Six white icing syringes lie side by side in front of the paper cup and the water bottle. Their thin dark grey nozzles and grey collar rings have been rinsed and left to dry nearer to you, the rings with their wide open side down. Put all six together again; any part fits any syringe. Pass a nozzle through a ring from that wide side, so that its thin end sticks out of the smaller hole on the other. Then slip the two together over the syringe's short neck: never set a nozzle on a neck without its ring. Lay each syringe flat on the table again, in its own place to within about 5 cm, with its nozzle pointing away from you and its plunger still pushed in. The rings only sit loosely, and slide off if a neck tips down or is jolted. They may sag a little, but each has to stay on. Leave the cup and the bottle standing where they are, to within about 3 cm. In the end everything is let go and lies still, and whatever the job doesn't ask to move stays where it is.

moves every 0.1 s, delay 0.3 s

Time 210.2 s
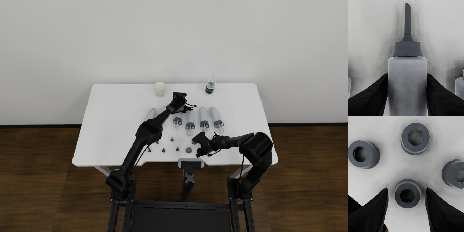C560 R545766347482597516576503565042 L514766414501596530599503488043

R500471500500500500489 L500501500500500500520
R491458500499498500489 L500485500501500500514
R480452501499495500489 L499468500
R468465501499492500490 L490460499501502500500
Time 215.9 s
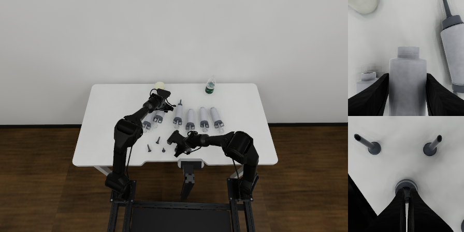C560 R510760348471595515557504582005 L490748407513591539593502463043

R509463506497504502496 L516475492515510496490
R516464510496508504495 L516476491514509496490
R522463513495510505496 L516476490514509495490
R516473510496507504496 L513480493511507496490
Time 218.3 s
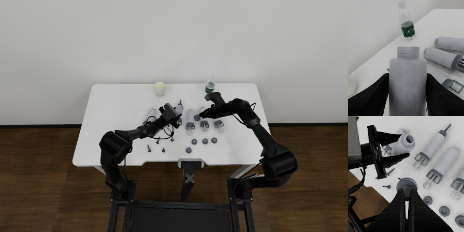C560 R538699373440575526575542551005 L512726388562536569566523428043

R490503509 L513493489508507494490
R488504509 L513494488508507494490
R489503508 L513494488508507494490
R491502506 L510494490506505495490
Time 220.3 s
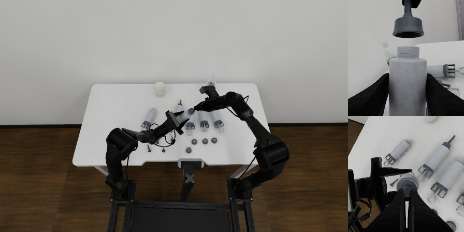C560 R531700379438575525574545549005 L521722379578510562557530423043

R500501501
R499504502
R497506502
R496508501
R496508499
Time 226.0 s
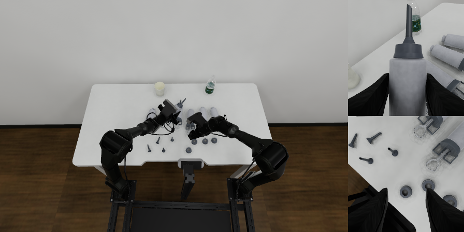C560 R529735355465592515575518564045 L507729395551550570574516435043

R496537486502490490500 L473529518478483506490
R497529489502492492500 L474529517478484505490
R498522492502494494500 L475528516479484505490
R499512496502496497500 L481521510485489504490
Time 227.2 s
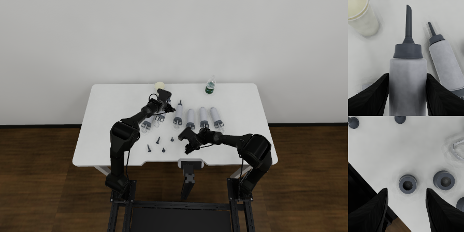C560 R527753348480597512565504576045 L492745410519584551593502463043

L489511502493495502490
L490510501493495502490
L491507499495496501490
L493505498496497501490
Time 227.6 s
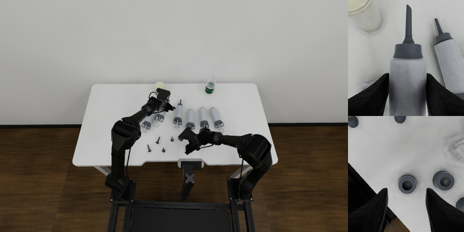C560 R527753348480597512565504576045 L491747411516586548594501466043

L494504497497498501490
L494504497497498501490
L494504497497498501490
L495503498
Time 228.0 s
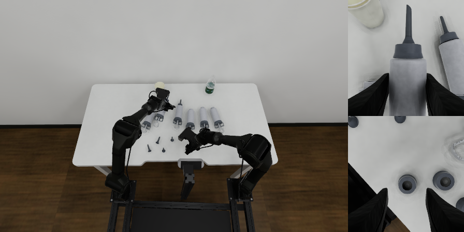C560 R527753348480597512565504576045 L490748412515587547595501468043

L497502499
hold
hold
hold
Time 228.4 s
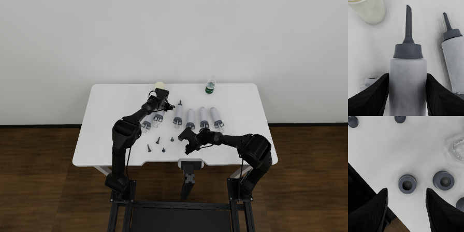C560 R527753348480597512565504576045 L488748411513588545595501470043

R500512500 L500511500497500501490
R499524499 L500523500493500502490
R499531499 L500534499489501503490
R500532499 L500540498487501504490
R500525500 L500533498489501504490
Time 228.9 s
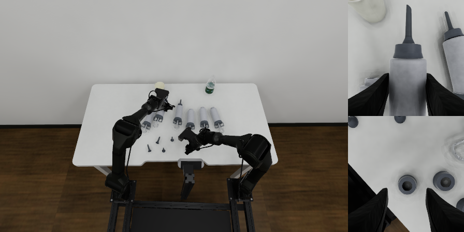C560 R527756348479597513565504576045 L488751412513590543596500471043

R500519501 L500524498492501503490
R500511501 L500516499495501502490
R500506501 L500511500497501501490
R500503501 L500507500
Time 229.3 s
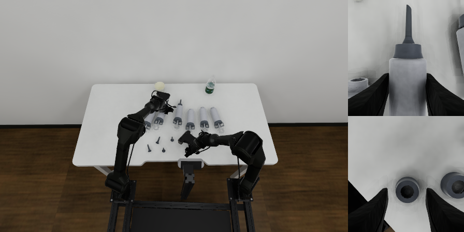C560 R527765347480597513565504576045 L488763411509595531596500471043

R501503500 L500504499
R501502500 L499503499
L499503498
R500501500500500500496 L500503498
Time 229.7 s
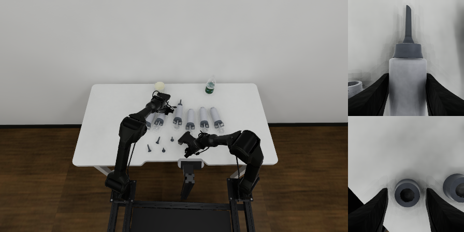C560 R527766347480597513565504576045 L488765411509595529596500471043

L500503498
R500501500500501500476 L499503498
R500500500500501500478 L500503499
R500488500500501500488 L500503499499501501520
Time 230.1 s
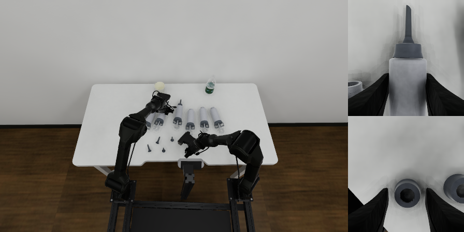C560 R527766347480597513565504576042 L488765411509595529596500471043

R500476500500500500490 L500503499499500501520
R496460503500500500490 L500488499500500500514
R490449507500500500490 L500471500
R478460514500499500490 L493459500
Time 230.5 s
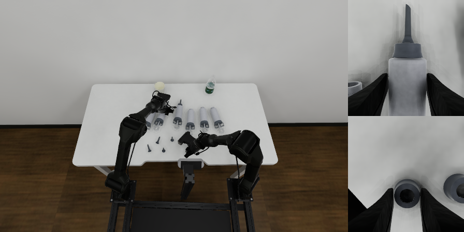C560 R527765347480597513565504576031 L488766411508596528595501470060

R470475519 L488451500504500499500
R469487519500498499490 L485454500504500499500
R471494518 L476470496503499499500
R474497516 L472485491
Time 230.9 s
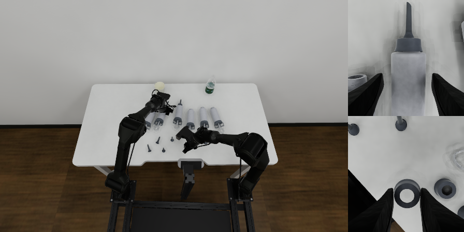C560 R521752351479597513565504576031 L487758410508596527595501470061

R477497514 L471494490
R481496512500498499490 L476495494
R486496509 L483493498503499499500
R489496507 L487492500503499499500
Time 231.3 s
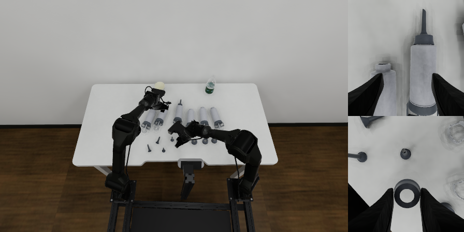C560 R512752357479597512564504577031 L478752408508596527596501471061

R490496506 L489493501503499499500
R491496505 L491494501503500499500
R492496504 L492495500503500499500
R492497503 L492495500503500499500
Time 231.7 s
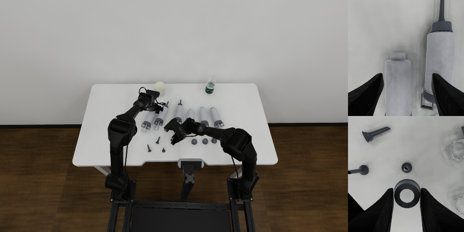C560 R508752360479597512564504577031 L472752406507596527596500472061

R492497503 L492494501503499499500
R493496503 L493494501503499499500
R496496502 L496493502503500499500
R498496501 L499493503503500499500
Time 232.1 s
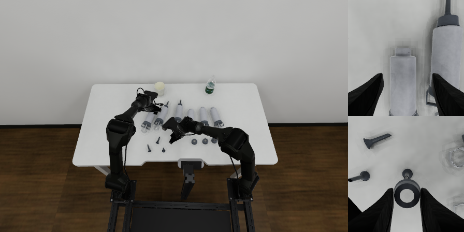C560 R505752362479597512564504577031 L470753405508596527596500472061

R499496500 L501493503504500499500
R499496500 L501493503504500499500
R499497500 L501493503503500499500
R499496500 L501492503
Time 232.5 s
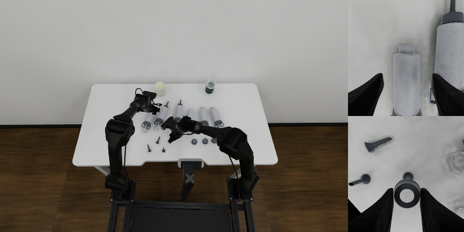C560 R504752362479597511563504577031 L468753405508596527596500472061

R499497500 L501493503
L500495502
L500498502
hold
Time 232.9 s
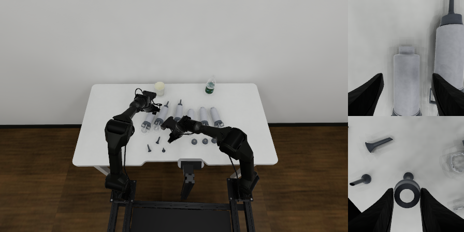C560 R504751362480597511563504577031 L469752405508596528596500472061

hold
hold
R496512503 L499513501
R492524507 L498525502500502500500
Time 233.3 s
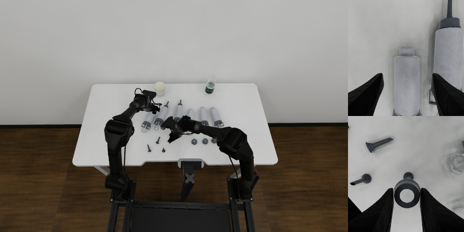C560 R504751362480597511563504578031 L469751406509595529596500472061

R493536506 L498534501
R495541505 L498540499
R497532504 L499534497
R500525502 L500526498
R501514502 L500516498
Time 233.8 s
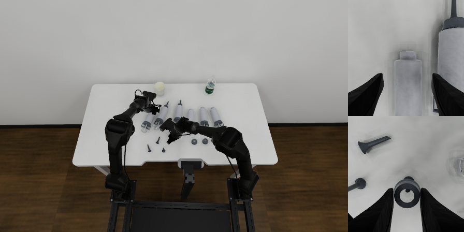C560 R502760363481598511563504578031 L468758407510595531596500471061

R501507502 L500511498
R501503502 L500508497
R501503502 L500508497
R502494502504500505490 L500508496
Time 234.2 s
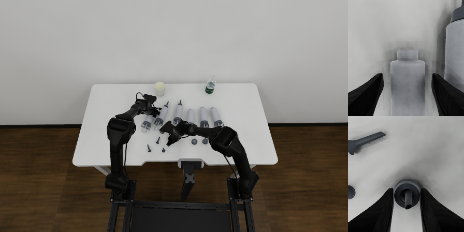C560 R502766363480597511563504578031 L468763407510595531596500471061

R501485501507500509490 L500509496
R500484501506500508514 L500507497
R498486503504501506512 L500505498
R498491503502501503508 L500502499500500500470
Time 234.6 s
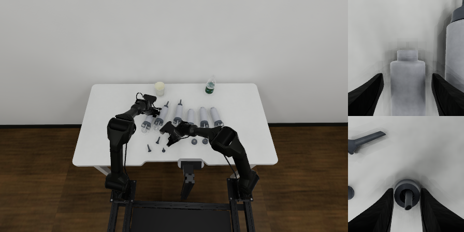C560 R503766363478597513562504578031 L468764407509595530596500471061

R499494502 L500501500500499500470
R499495501 L500485500500500500482
R499495501 L500470500500500500489
R499496501 L499471500500500501489
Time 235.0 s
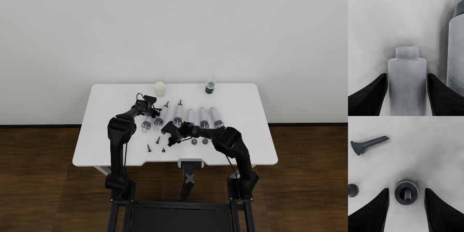C560 R502763363474595516562504578042 L468765406509595529596500471043

R500497501500500501460 L506461500505502500489
R500499500500500500460 L511456498510505500490
R500499500500500500473 L513457496511506500490
R501490501500500500492 L519461492515509500490
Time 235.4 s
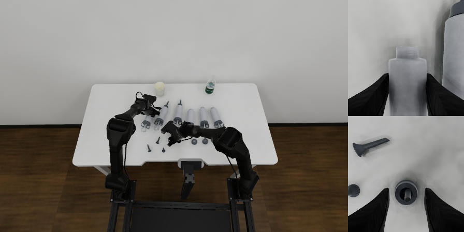C560 R502762363473595517562504578028 L468759406509595529596499471043

R500480500500500500495 L524465491519511500490
R502467501499500500495 L526469490520512500490
R504459501499501500495 L526470492520512499490
R504461501 L521473494517510498490
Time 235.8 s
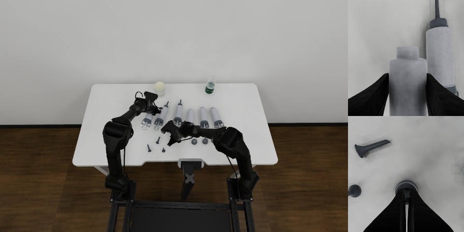C560 R502760363473595517562504578005 L473748403513591540593503464043

R512463502497503502495 L519475495516509498490
R520465502495505504495 L519476495516510498490
R526464503494506505495 L521476494516510498490
R521475501495504503495 L516479497512508498490
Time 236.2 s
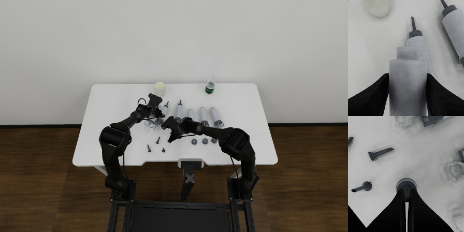C560 R503748364472594517563505577005 L480743399519582553589508455043

R522478500495504504495 L517479496512508498490
R524477499494505505495 L518479495513508497490
R529471500494506507495 L521478492515509496490
R521477500495505505495 L517480495512507496490
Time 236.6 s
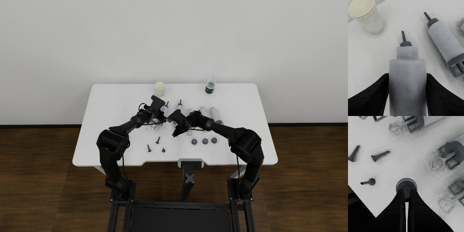C560 R510737366467593516568512572005 L484739397525575561585513448043

R521477499496505506495 L518480495513508497490
R523475499496505507495 L520479494513509496490
R528470500496506508495 L523477492515510496490
R521478500497504506495 L518480494512508496490
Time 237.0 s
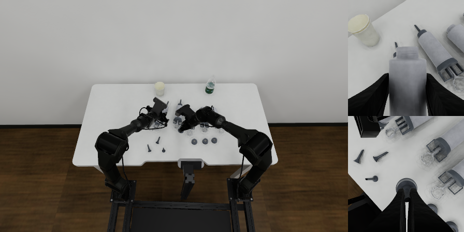C560 R517728367461591515572521566005 L489736395532567566582515445043

R521477499497504507495 L518480494512508496490
R523476499497504508495 L520480493512508495490
R527470500498505510495 L523479490514510494490
R519477499498504507495 L519481492512508495490
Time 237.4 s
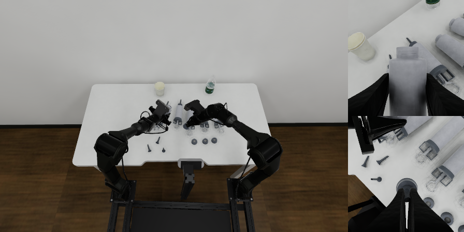C560 R525719369454587516575528560005 L494733393540559570577520439043

R518476501499504508495 L520481492512509494490
R519474503500504509495 L523480490513510494490
R523469506501505510495 L525479489514511493490
R513469513501504509495 L530480485515513492490
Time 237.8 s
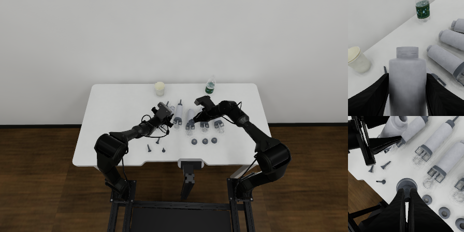C560 R533710370447582519576536555005 L500730390548549572574522436043

R503471519501503508495 L531482485515514491490
R496477519501501506495 L527487486512512492490
R492490516500500503495 L525489486511511493490
R489500512 L524491487510510493490
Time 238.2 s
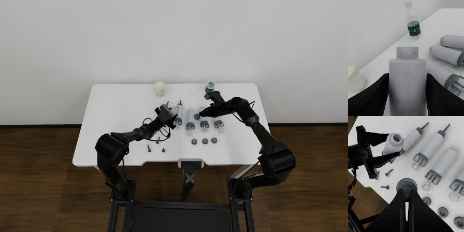C560 R538700374440576526575543550005 L507725387560535572568526431043

R488504509 L522491488509510493490
R488504508 L519492489508509494490
R490503506 L516493491506507496490
R491504505 L514494492505506496490
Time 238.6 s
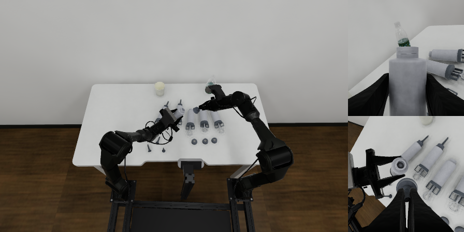C560 R537697379438574527575544549005 L514724384569523569563528428043

R492505503 L513495492505506496490
R492507502 L512494492505506496490
R492508501 L513494492505506496490
R493510501 L512494492504506496490
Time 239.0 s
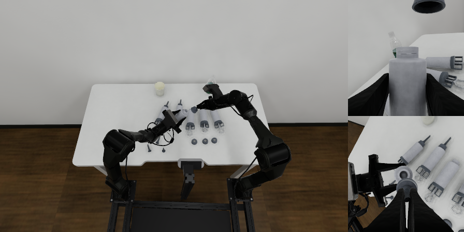C560 R534698380438574526575545549005 L517723382573517566560528426043

R495509500 L510495494503504497490
R496508500 L507495495503503498490
R497506500 L506495496502502499490
R497506500 L505495497502502499490
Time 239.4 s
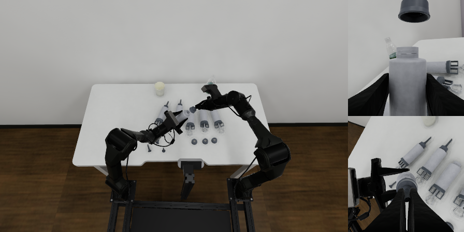C560 R533699380438574527575545549005 L520723380576513563558529424043

R497506500 L504495498
R497506500 L504495498
R497505500 L503495498
R499503501 L503496499
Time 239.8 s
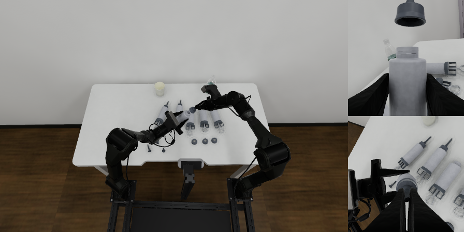C560 R533699380438574527575545549005 L520723380577512563558529424043

L502497500
L501497500
L501498500
L501498501
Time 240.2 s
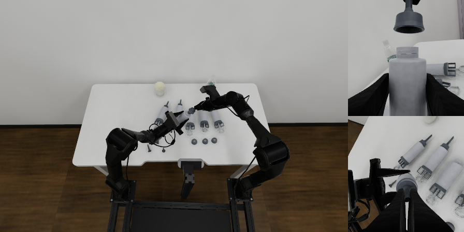C560 R532701380438574526574545549005 L521722380578512562557530423043

hold
hold
hold
hold
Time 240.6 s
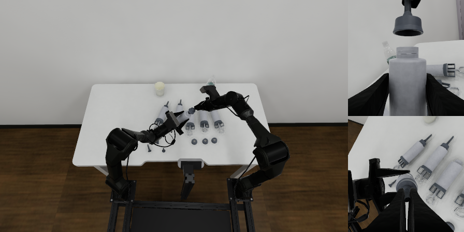C560 R532701380438574526575545549005 L521722380578511562557530423043

hold
R497501499
R494503499
R493506499
R493509499
R495510499
R496510499
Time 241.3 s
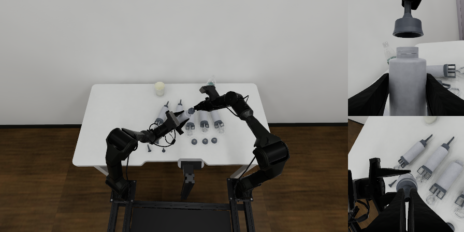C560 R531701380438574526574544550005 L521722380578511562557530423043

R496508499
R495507499
R495507499
R495508498
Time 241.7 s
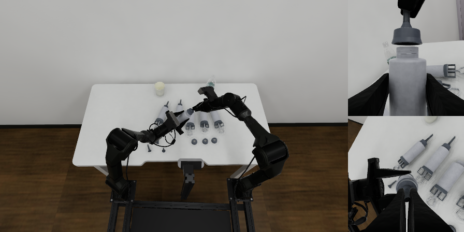C560 R530703380439575526575544550005 L521722380578511562557530423043

R495508498
R495509498
R496506498
R497504498
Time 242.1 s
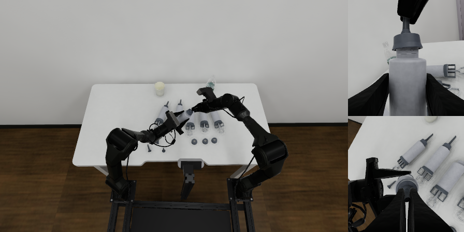C560 R529705380439575526575543550005 L521722380578511562557530423043

R498502498
R498502498
R498502498
R498502499
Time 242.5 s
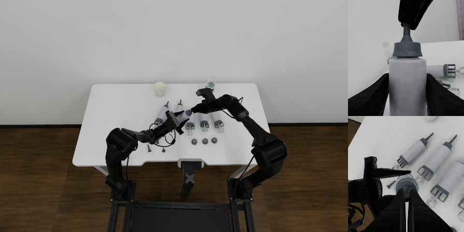C560 R528706380439575526575544550005 L521722380578511562557530423043

hold
hold
hold
hold
R500500499499500500525
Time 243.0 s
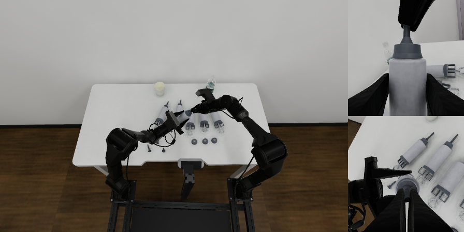C560 R528706380438574526575544550005 L521722380578511562557530423043

R500500499499500500525
R507497493499500500518
R514493486
R528492484
R539489486
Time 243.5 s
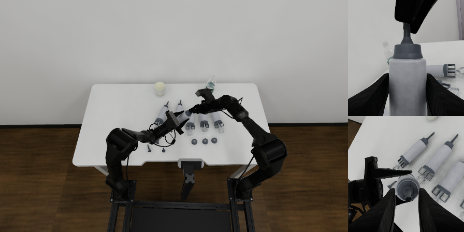C560 R528707380438575526575544550029 L521722380578511562557530423043

R534491492
R528501502498501497534 L491502504497496503490
R525511510495503494534 L482503509495493506490
R516520517492506491520 L471506516491488509490
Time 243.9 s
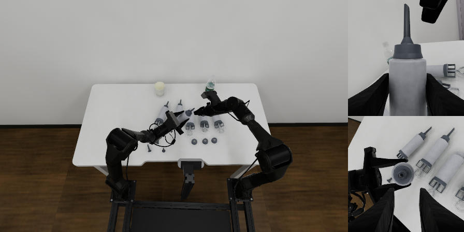C560 R537705376438575525575545549029 L521722380578511562557530423043

R507525522490508488500 L462508520488484510490
R500528523490510487500 L457511523485481510490
R496529523491510486500 L456513523484481510490
R495530523493511486500 L457514523483482509490
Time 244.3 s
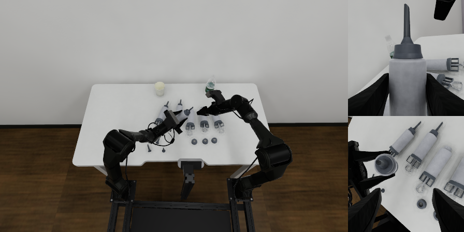C560 R542711380445581523580542542062 L516723383571522567560530426043

R494530525495512486500 L458514522483482508490
R494530526497513486500 L459514521482482507490
R494530528499514486500 L459515520482482506490
R494530529501514486500 L460517519481483505490
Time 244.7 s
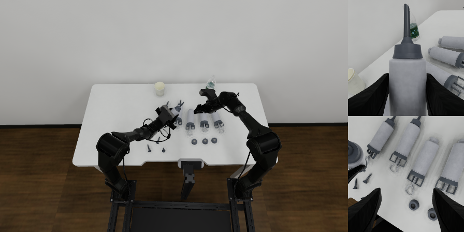C560 R539722387461590518590533529062 L503728389554541573571525434043

R495530530502515486500 L461518518481483505490
R495531530504515487500 L462520518480484504490
R494531530505515488500 L463525516479484504490
R497519523505511492500 L474521510485489503490
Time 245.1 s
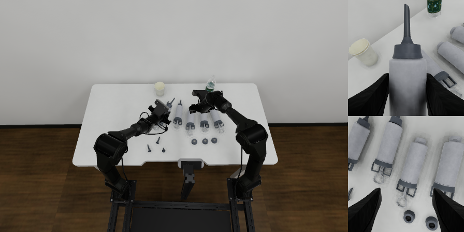C560 R535734394478596519597519516062 L491732396537558572581518444043

R496518523506511492500 L474522509484489502490
R496518524507510492500 L473521510484489501490
R497515521507509494500 L478518508487492502490
R499511517506507495500 L478518507487492501490
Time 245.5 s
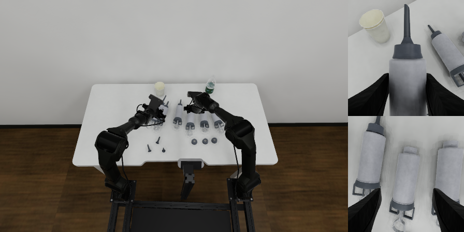C560 R533745400493597523600507503062 L482737401525572565588511454043

R500505514505505497500 L480518506488492500490
R500501514505504498500 L482517506488492500490
R499500512505504498500 L484515504489493500490
R500499510504503499500 L487512502492495500490
